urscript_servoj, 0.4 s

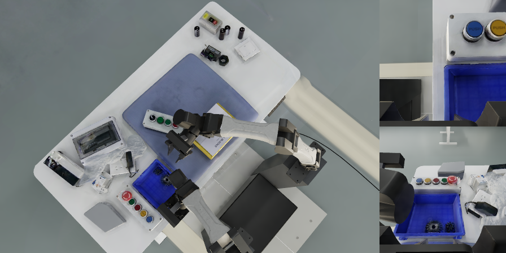R joints 31 130 118 -33 -50 -37, 421 139 162, -1 89 -46, 100 1 -1, 40. L joints -10 98 63 -60 -30 -99, 281 249 49, 0 50 -86, 100 -3 -2, 40. Camera 268 211 1292, 16 -17 -97, -73 -68 0
servoj([0.5434, 2.2746, 2.0565, -0.5709, -0.8739, -0.6484]) # right
rq_move(117) # right
servoj([-0.1706, 1.7174, 1.1006, -1.0514, -0.5229, -1.7355]) # left
rq_move(118) # left

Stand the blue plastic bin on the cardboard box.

rq_move(119) # right
servoj([-0.1637, 1.7634, 1.0784, -0.9494, -0.5193, -1.7139]) # left
rq_move(255) # left
